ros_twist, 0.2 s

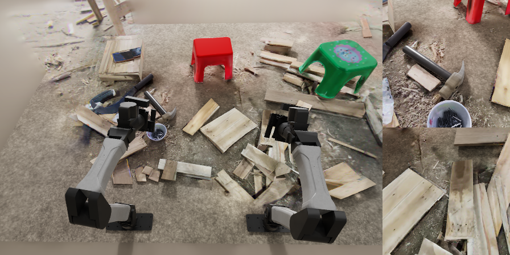R 317 -326 214, 71 -5 -71, -18 -98 -11, 73. L 386 242 213, 82 -16 -55, -22 -98 -4, 74. Camera -154 13 986, 55 2 -83, 1 -100 -2

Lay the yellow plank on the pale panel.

right_twist: {linear: {x: -0.026, y: -0.027, z: -0.021}, angular: {x: 0.13, y: 0.10, z: -0.25}}
right_gripper: {position: 0.073}
left_twist: {linear: {x: 0.041, y: -0.080, z: -0.050}, angular: {x: 0.02, y: -0.07, z: -0.30}}
left_gripper: {position: 0.074}
